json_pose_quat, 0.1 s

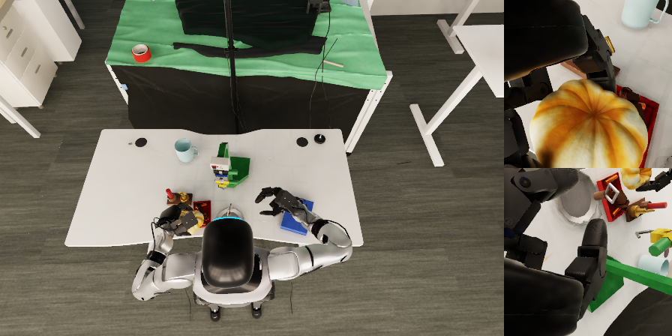R 243 -93 181, -27 89 -37, 96 28 0, 36, tips 2 60 132, 0 105 127, -44 44 62. L 241 180 73, -1 -45 -89, -100 -2 2, 85, tips 8 -28 132, 8 -127 135, -33 -36 59. Camera -162 -46 1157, 50 -2 -86, -5 -100 0
{"right": {"position": [0.243, -0.093, 0.181], "rotation": [0.452, -0.495, -0.662, -0.335], "gripper": 0.036, "thumb": [0.002, 0.060, 0.132], "index": [0.000, 0.105, 0.127], "middle": [-0.044, 0.044, 0.062]}, "left": {"position": [0.241, 0.180, 0.073], "rotation": [0.169, 0.697, -0.679, 0.157], "gripper": 0.085, "thumb": [0.008, -0.028, 0.132], "index": [0.008, -0.127, 0.135], "middle": [-0.033, -0.036, 0.059]}}

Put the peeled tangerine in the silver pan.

{"right": {"gripper": 0.041}, "left": {"position": [0.234, 0.150, 0.089], "rotation": [0.158, 0.703, -0.674, 0.162], "gripper": 0.042, "index": [0.008, -0.128, 0.135]}}
